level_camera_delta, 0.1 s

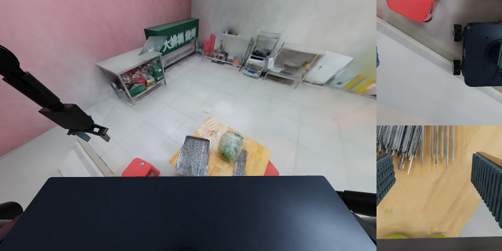R 476 944 101, 4 98 21, 99 -1 -13, 59. L -425 439 255, 0 100 -1, 100 0 -2, 84. Base. Camera 1035, 0 79 61, 100 0 0

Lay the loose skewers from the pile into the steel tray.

R505529495490499502499 L500500500 B500500500
